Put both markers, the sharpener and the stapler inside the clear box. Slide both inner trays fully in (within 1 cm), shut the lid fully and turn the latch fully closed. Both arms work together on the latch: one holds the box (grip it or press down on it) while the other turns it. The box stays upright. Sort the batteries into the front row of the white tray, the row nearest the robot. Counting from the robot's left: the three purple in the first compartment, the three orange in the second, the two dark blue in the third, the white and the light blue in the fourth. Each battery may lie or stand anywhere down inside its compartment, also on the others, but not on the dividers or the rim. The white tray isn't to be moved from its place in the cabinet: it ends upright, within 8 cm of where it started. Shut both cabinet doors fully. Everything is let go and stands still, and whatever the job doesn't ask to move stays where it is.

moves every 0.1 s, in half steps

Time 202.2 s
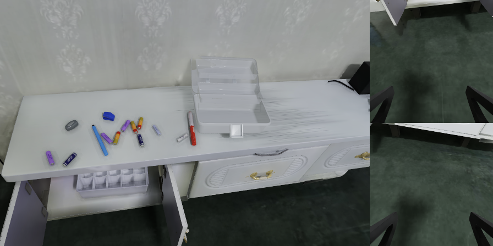C547 R610728253494554584597483518099e638704138 L476728221473554580596512524099e495705105

R502478492500496502460 L491478494500504498460
R505454485499494504460 L484452488501510496460
R511416478502490502460 L461410483504512499460
R520396474503490503465 L450390474504514501465
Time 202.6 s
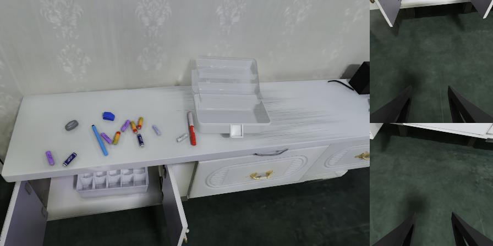C547 R609720249487558581596486525043e642704137 L473720219483557580598508516042e488702103

R523372470505488505481 L449372470506518501481
R520362466503486507494 L450364468506522499494
R522354466505484505500 L442356468506522499500
R520354466507484504500 L441356470506520501500
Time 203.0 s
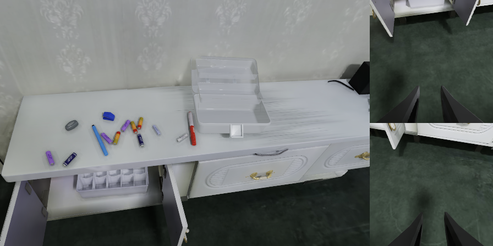C547 R611698240475560576593493536029e651700138 L465698211499559581600502499029e473695099

R520352466507486504500 L444352477508520502500
R516348467507484506500 L450360476506520501500
R517350469509484506500 L451382479505516503500
R519360471507486504500 L461398483506514501500
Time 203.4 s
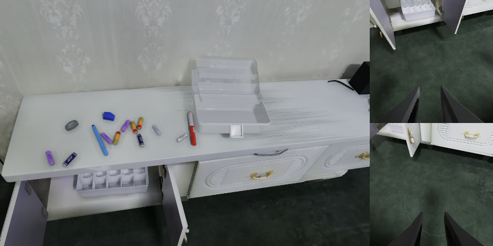C547 R612673232462560570588498548029e660695145 L457675206513557581599499485029e458684099

R516382475507490504500e577438550 L473426486502510500500
R513396478507492504500e582432543 L476444490502506502500
R511432478503490495500 L488468497
R499446487504492499500 L491486502e479478491
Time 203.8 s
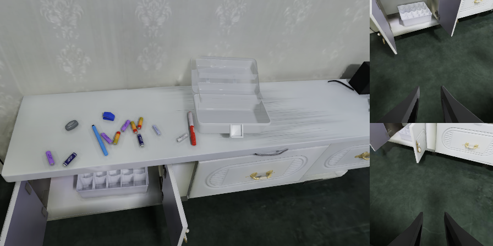C547 R615656228457559569585499553029e671684152 L454666205516556581598500481029e452679098

R498470491e530470511 L496494501e486484491
R502482498e530474503 L497500497
R501498496
R495500497
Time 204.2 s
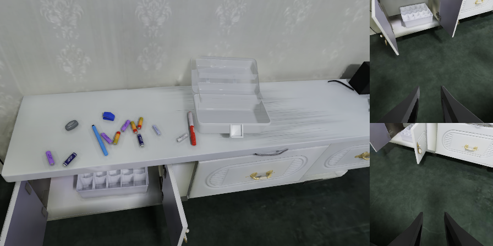C547 R616653228458559569585498553029e674681154 L453665205515556581598501481029e450677098

R495500497
R495500497
R495500497
hold
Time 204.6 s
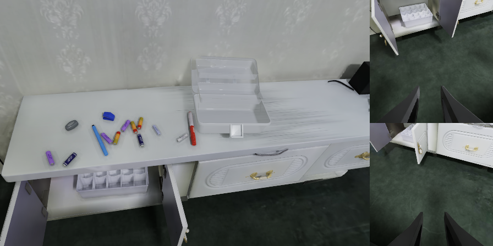C547 R615653228457558569584498554029e674681154 L453665205515556581598501481029e450677098

hold
R500486500e498490498 L500488500e502488498
R500472500e498474498 L500474500e502474498
R502460502e499462496 L500462500e502462498
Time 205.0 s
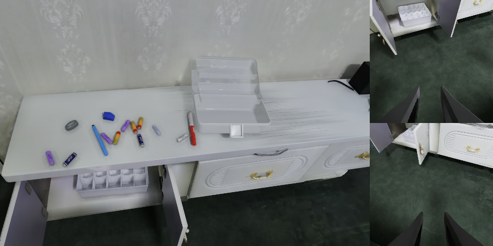C547 R614652227456558568584499555029e674680154 L453665205516556581598500480029e450676098

R504452501e499448494 L498448500e502448498
R505436503e498436498 L498432500e500434498
R503424503e498426498 L496424499e502426498
R503418505e499420496 L500418500e504420499
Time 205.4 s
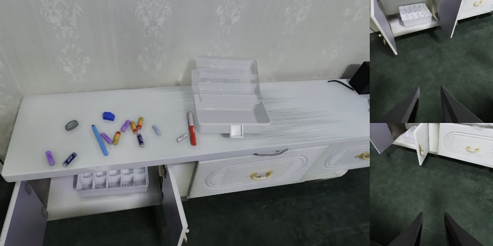C547 R614649228456558568584500554029e674678155 L453662204516557580598499481029e450673098

R503416503e498414489 L498412502e506414499
R506418501e498412481 L500410502e511412498
R504418501e493410476 L502410500e515410495
R504418501e491408469 L506410499e519408496
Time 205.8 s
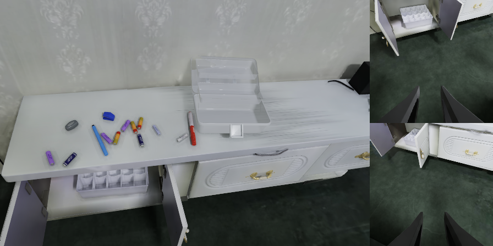C547 R614642228456558568584500554029e676672158 L452655205516557580598498482029e447667098

R506418501e488406462 L506408499e524404493
R506418501e485404456 L506410499e528402494
R506432501e481418450 L504422501e532414493
R504432501e478418444 L504424499e537412492
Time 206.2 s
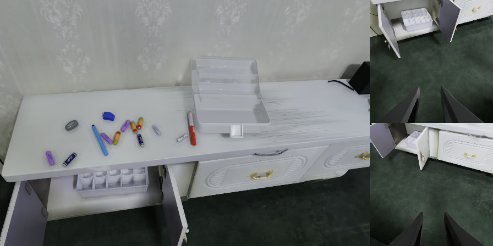C547 R614636228456558569584500554029e677666161 L452649205516557581598499482029e446662099

R504442501e476426443 L504434499e539422490
R503448503e476432441 L504440499e539428490
R506450501e476434441 L504440501e541430493
R506456501e478438442 L502446500e539434490
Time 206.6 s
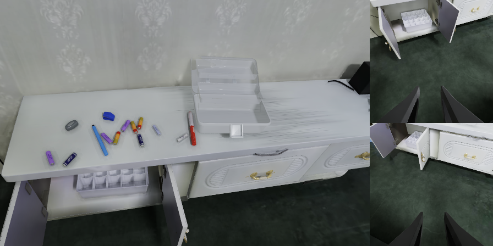C547 R614633227456558568583499555029e677663160 L452646205516557580598499481029e446659099

R506460501e478442444 L502452500e539438490
R505462503e477448448 L502456498e537444490
R507462504e478450452 L502458498e535446492
R509458506e481450457 L500462498e531448489
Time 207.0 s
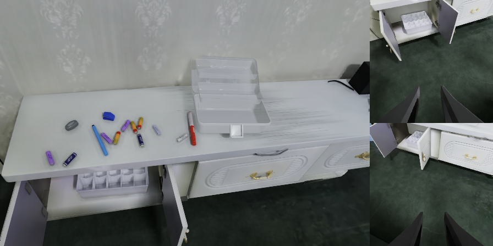C547 R613633227455558568583499556029e676662158 L453644205516556581598501480029e447658099

R511460505e483452459 L500464498e529450490
R505462503e483454465 L498466498e525452491
R503466503e487456468 L498468500e522454493
R503466503e490456473 L498468500e518454494
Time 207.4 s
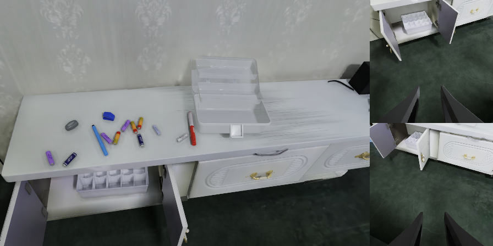C547 R614632227456558568584499555029e675661156 L453644205516556581598501481029e449657098

R503466503e491458477 L498466500e515456495
R502466500e492460482 L498466500e511458496
R500466500e495462487 L500466500e509462498
R500466500e498464491 L500466500e505464497
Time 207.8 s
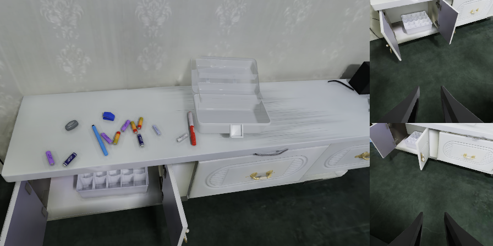C547 R614632227456558568584499554029e674660154 L453644205516556581598500481029e450656098

R500466500e499466496 L500468500e502466498
R500472500e499472496 L500472500e502472498
R498478502506498499500e498480491 L502480500e505480497
R497496497e496488481 L503488503e509488498
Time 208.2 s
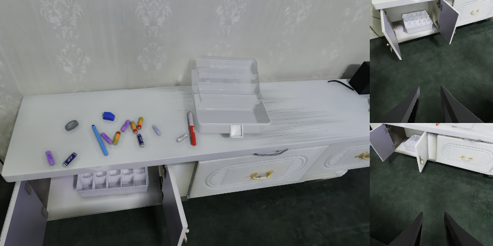C547 R615628228457557569585500553029e675658156 L452642204516557581598499482029e450653098

R497502495e496490481 L503488503e510488500
R497502495e496490481 L503488503e510488500
R497502495e496490481 L503488503e510488500
R497500497e496490483 L503488503e511488498
R497500497e496490483 L502490500e511488498
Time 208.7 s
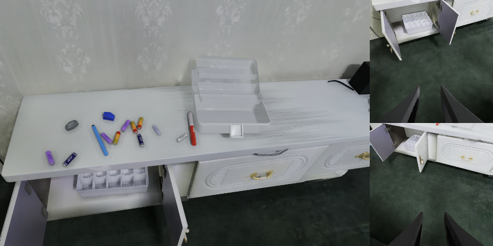C547 R615628228456557569584499554029e675658155 L452642205516557581598500481029e449653098

R497500497e494492482 L502492500e511490496
R500496498e494488490 L500494498e509488496
R499482504e492488498 L502496498e509490496
R500490502e491492494 Le511494496
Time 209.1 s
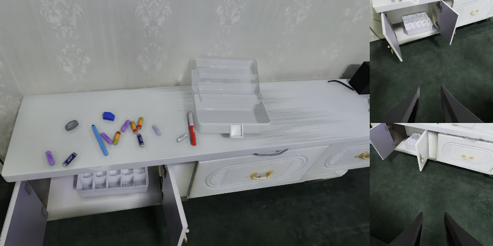C547 R615629227457558569584500554029e675657154 L452641205515557581598501481029e449653098

R498492502e491494494 Le511494496
R500490502e491494494 Le511494496
R498490502 B505499501
R500492502 B510499501
R500494502 B515499500
B519499500
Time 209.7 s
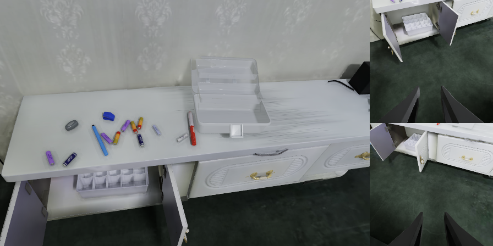C547 R615629229456558569584499554029e675657156 L452641206515556581598501481029e449653100

B520498500
B520498500
B520498500
B520498499
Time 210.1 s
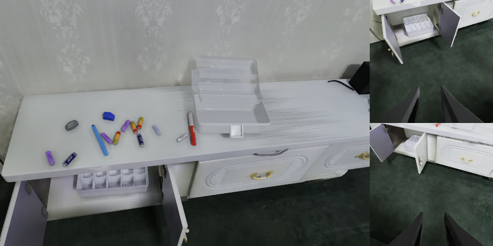C547 R614628234456557569584499554029e674657161 L451641211515556581598501481029e448653105

B520498499
B520498500
B520498500
B521498500
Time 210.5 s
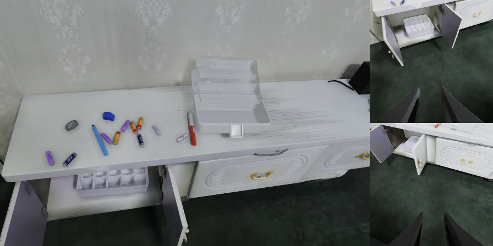C547 R613628239456557569584499554029e673657166 L451641216515556581598501481029e447653109

B521498499
B521498499
B520498500
B520497500
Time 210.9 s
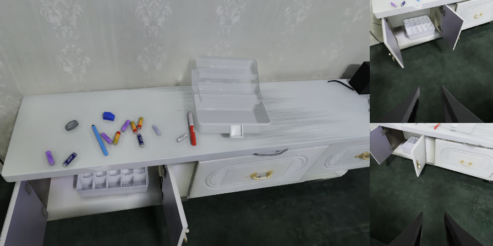C547 R612628244456557569584499554029e672657171 L450641221515556581598501481029e447653114

B520497500
B520497500
B520498499
B520498499
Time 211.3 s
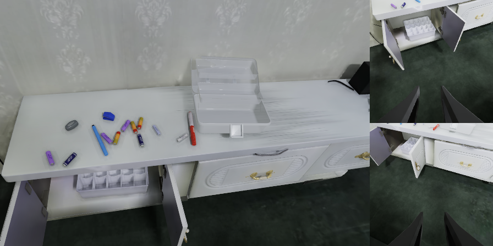C547 R611628249456557569584499554029e671657176 L449641226515556581598501481029e446653119

B520498500
B520498500
B521498500
B521498499
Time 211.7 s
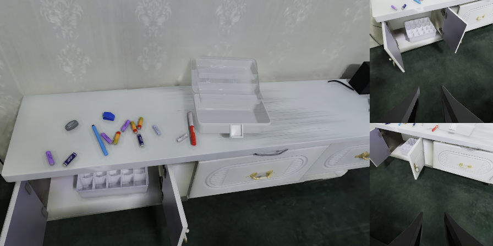C547 R611628254456557569584499554029e671657181 L448641231515556581598501481029e445653124

B521498499
B521498500
B520498500
B520498500
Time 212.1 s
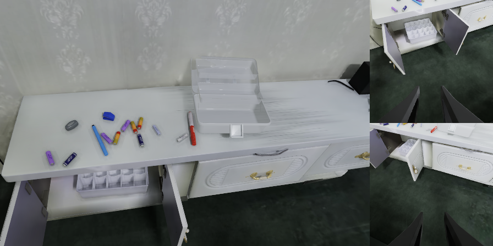C547 R610628259456557569584499554029e670657186 L448641236516556581598501481029e444653129

B520498500
B520498499
B520497499
B520497499
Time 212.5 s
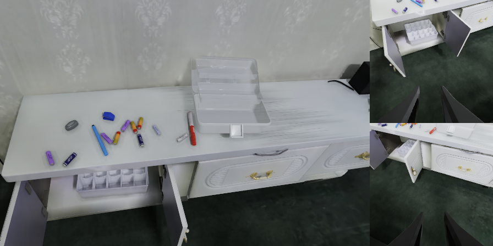C547 R609628263456557569584499554029e669657190 L447641241516556581598501481029e444653134

B520497500
B520498500
B520498500
B521498500
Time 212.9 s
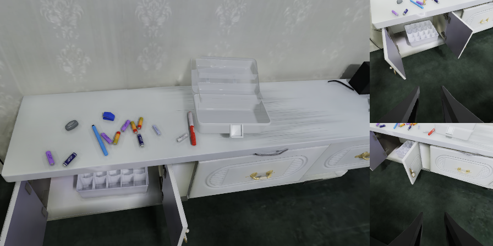C547 R609628268456557569584499554029e669657195 L446641246516556581598501481029e443653139

B521498499
B521498499
B520498500
B520498500
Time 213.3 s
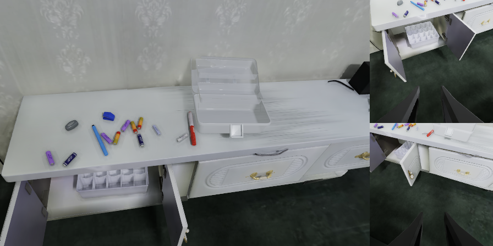C547 R608628273456557569585499553029e668657200 L446641251516556581598501480029e442653144

B520498500
B520498499
B520498499
B520498500
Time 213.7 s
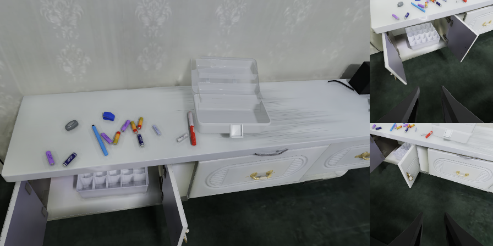C547 R607628278457557569585499553029e667657205 L445641256516556581598501480029e441653149

B520498500
B520498500
B521498499
B521497499
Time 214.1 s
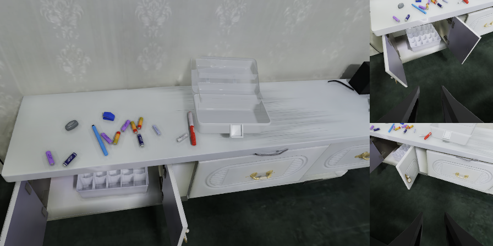C547 R607628283457557569585499553029e666657209 L444641260516556581598501480029e441653154

B521497499
B521497500
B520498500
B520498500
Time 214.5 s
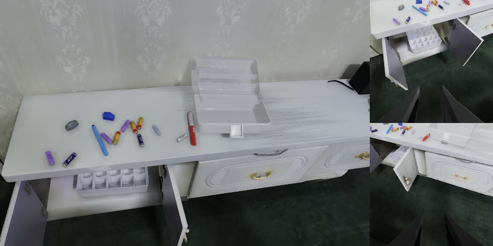C547 R606628288457557569585499553029e666657214 L444641266516556581598501480029e440653159

B520498499
B520498499
B520498500
B520498500
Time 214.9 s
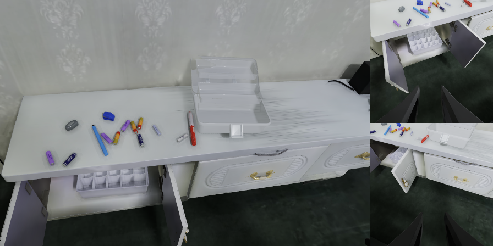C547 R605628292457557570585499553029e665657219 L443641271516556581598501480029e439653164

B520498500
B520498499
B521498499
B521498500
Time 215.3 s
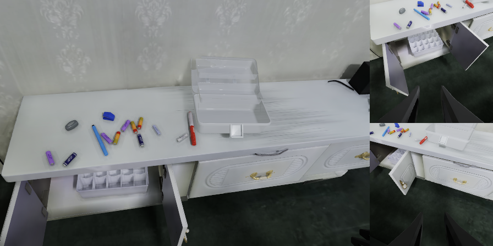C547 R605628297457557570585499553029e664657224 L442641275516556581598501480029e438653169

B521498500
B520498499
B520498499
B520497500
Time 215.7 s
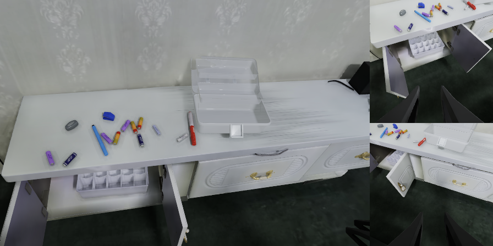C547 R604628302457557570585499553029e664657229 L442641280516556581598501480029e438653174

B520497500
B520497500
B520498499
B520498499
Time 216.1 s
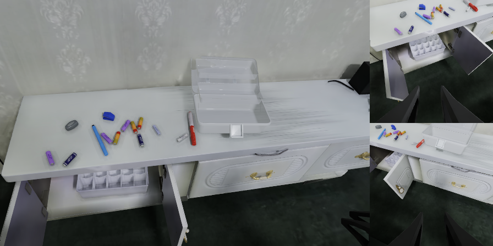C547 R604628307457557570585499553029e663657233 L441641285516556581598501480029e437653179

B520498500
B521498500
B521498500
B521498499
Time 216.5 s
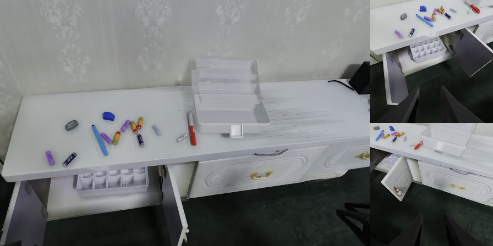C547 R603628312457557570585499553029e662657238 L441641290516556581598501480029e436653184

B521498499
B520498500
B520498500
B520498500
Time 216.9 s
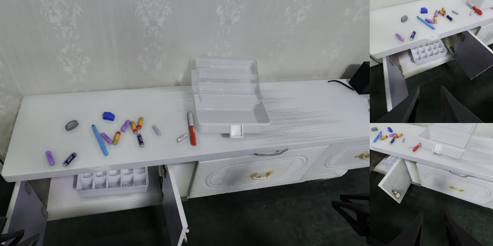C547 R602628317457557570585499553029e661657243 L440641295516556581598501480029e435653189

B520498500
B520498499
B520498499
B520498500
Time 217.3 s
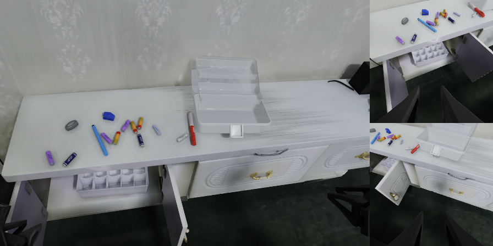C547 R601628321457557570585499553029e661657248 L439641300516556581598501480029e435653194

B520497500
B520497499
B521497499
B521498500
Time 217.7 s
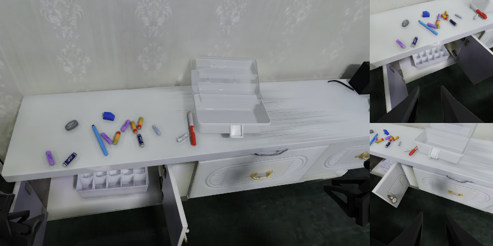C547 R601628326457557570585499553029e660657253 L439641305516556581598501480029e434653199

B521498500
B521498500
B520498499
B520498499
